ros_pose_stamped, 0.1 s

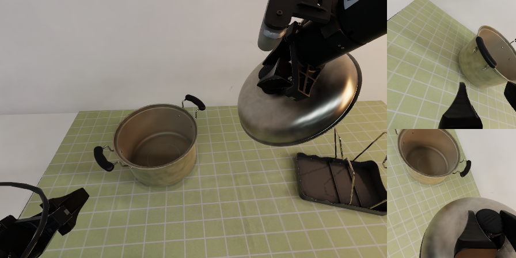R 368 -84 314, 50 35 -79, 85 -35 39, 36. L 209 278 168, 82 -11 -57, 23 -85 48, 56. Camera 93 41 489, 66 2 -75, -1 -100 -4
right_pose: {position: {x: 0.3682, y: -0.0839, z: 0.3138}, orientation: {x: 0.755, y: 0.572, z: 0.322, w: 0.015}}
right_gripper: {position: 0.0360}
left_pose: {position: {x: 0.2086, y: 0.2780, z: 0.1680}, orientation: {x: 0.858, y: 0.218, z: 0.432, w: 0.171}}
left_gripper: {position: 0.0557}

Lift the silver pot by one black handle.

right_pose: {position: {x: 0.3617, y: -0.1216, z: 0.3063}, orientation: {x: 0.770, y: 0.563, z: 0.291, w: 0.070}}
right_gripper: {position: 0.0000}
left_pose: {position: {x: 0.2185, y: 0.2719, z: 0.1711}, orientation: {x: 0.857, y: 0.235, z: 0.404, w: 0.215}}
left_gripper: {position: 0.0455}
